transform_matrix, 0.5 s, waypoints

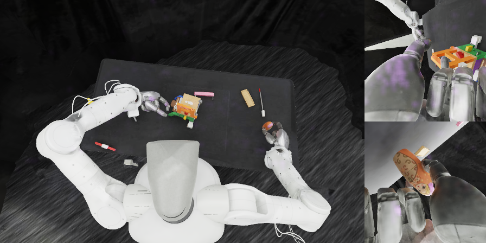R 393 -485 72, 67 38 -64, -49 87 1, 32, tips -45 -76 198, -46 -121 201, -24 -78 98, -3 -82 92, 18 -87 80. L 403 65 268, -54 -63 -56, 77 -10 -64, 36, tips -47 71 198, -46 115 198, -25 75 101, -5 78 96, 15 80 86. Camera 42 -27 1288, 30 1 -96, 2 -100 -1
right matrix: -0.560 -0.493 0.665 0.393 -0.311 0.870 0.383 -0.485 -0.768 0.008 -0.641 0.072; gripper: 0.032; thumb: -0.045 -0.076 0.198; index: -0.046 -0.121 0.201; middle: -0.024 -0.078 0.098; ring: -0.003 -0.082 0.092; little: 0.018 -0.087 0.080
left matrix: -0.348 0.766 -0.540 0.403 0.769 -0.096 -0.632 0.065 -0.536 -0.636 -0.556 0.268; gripper: 0.036; thumb: -0.047 0.071 0.198; index: -0.046 0.115 0.198; middle: -0.025 0.075 0.101; ring: -0.005 0.078 0.096; little: 0.015 0.080 0.086

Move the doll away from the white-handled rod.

right matrix: -0.560 -0.491 0.668 0.388 -0.311 0.871 0.380 -0.487 -0.768 0.005 -0.640 0.078; gripper: 0.000; thumb: -0.046 -0.076 0.199
left gripper: 0.038; thumb: -0.046 0.071 0.198; little: 0.015 0.081 0.086
